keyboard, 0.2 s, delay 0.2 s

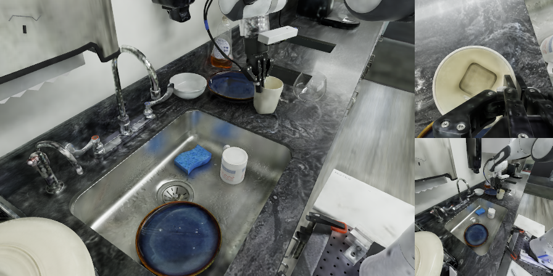R 198 451 786, 22 93 -29, -78 -1 -62, 7. Camera 554, 3 65 76, 100 -5 0

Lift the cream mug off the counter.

> d9 r23 s8 i2 e1 l1 x7
